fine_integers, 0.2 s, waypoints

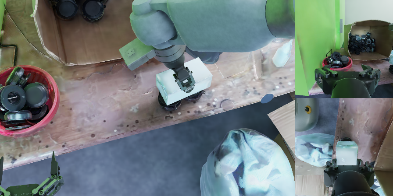R 552 -159 92, 5 -27 -96, 98 21 0, 61. L 425 215 154, 96 -12 -24, -12 -99 1, 103. Camera 99 39 953, 44 -11 -89, -23 -97 0
55171,-15944,9158,18343,22702,-2560,6107,42541,21474,15351,24086,-1368,18743,10320

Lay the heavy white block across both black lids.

55300,-15951,8679,18358,22694,-2544,4041,42541,21474,15351,24086,-1368,18743,10320
